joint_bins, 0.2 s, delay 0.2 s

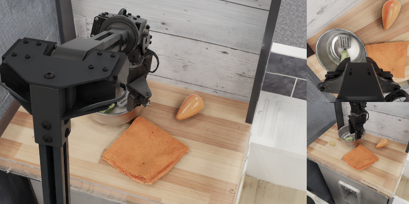R joints 7 15 18 8 53 30, 331 56 68, 5 12 -99, -47 -87 -13, 31. Camera -170 -163 684, 62 21 -76, 32 -95 0

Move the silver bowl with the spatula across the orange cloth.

123 126 132 134 124 118 156
